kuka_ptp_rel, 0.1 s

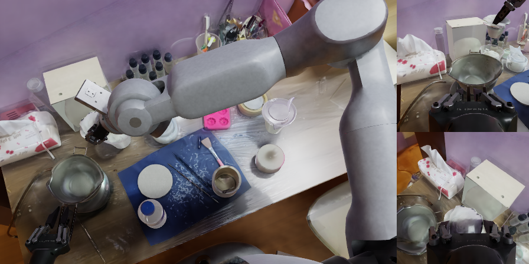R joints -149 -75 105 100 131 -33 47, 507 129 229, 44 34 -83, 68 -73 7, 67. L joints 128 -49 -58 -132 -40 20 10, 359 283 146, 79 -32 -52, -38 -93 0, 20. Camera 106 29 999, 34 -14 -93, -39 -92 0

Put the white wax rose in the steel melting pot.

R: PTP_REL {A1 -0.59, A2 -2.70, A3 0.61, A4 -0.51, A5 -0.18, A6 0.08, A7 -0.26}
R: GRIP(25.4)
L: GRIP(20.2)
